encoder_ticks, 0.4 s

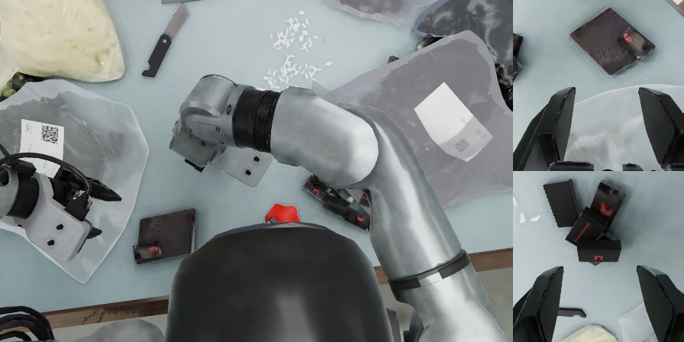R joints -117 -3 99 36 -44 -57 38, 272 71 59, 24 1 -97, -76 63 -19, 54. L joints -47 100 -60 8 -29 -58 -72, 166 216 99, -18 -54 -83, -75 61 -24, 48. Camera 109 18 698, 16 -1 -99, -9 -100 0
722,2008,3173,2459,1552,1402,2475,54,1511,3185,1363,2144,1719,1390,1232,48

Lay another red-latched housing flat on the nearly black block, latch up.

722,2008,3173,2459,1552,1402,2475,55,1525,3167,1342,2247,1536,1387,1159,49
